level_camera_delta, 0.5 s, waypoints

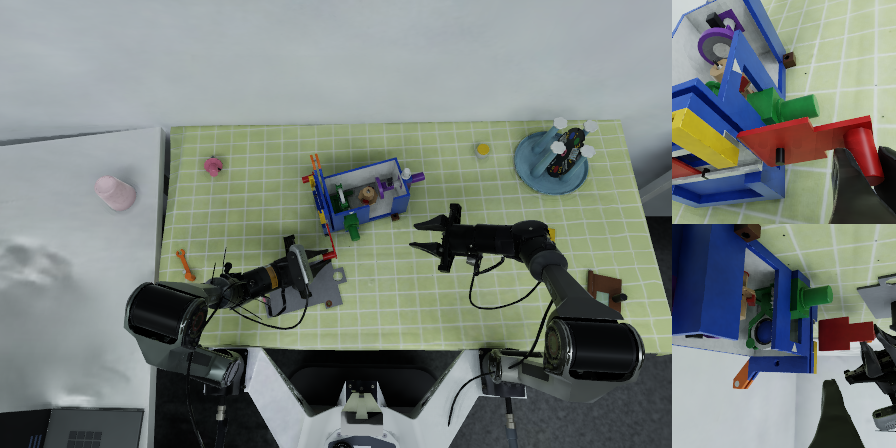R 127 851 266, -83 51 23, -24 3 -97, 33. L -81 924 243, 78 46 42, 25 39 -89, 16. Camera 999, -5 94 33, 100 6 0

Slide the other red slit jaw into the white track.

R500500500500498500501 L499499504498500499485
